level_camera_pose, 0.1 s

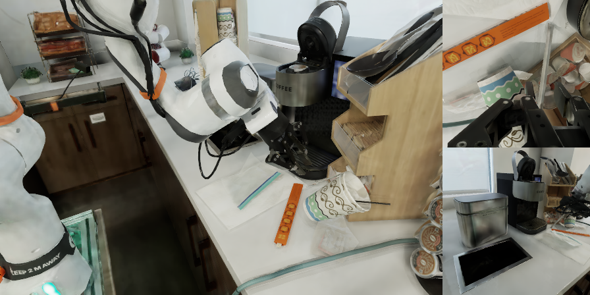R 163 389 559, 56 83 -8, 63 -35 70, 29. Camera 500, -4 50 87, 100 9 0
R541597390556583492563465570029

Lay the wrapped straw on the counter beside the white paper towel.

R546602392558580483570462560029
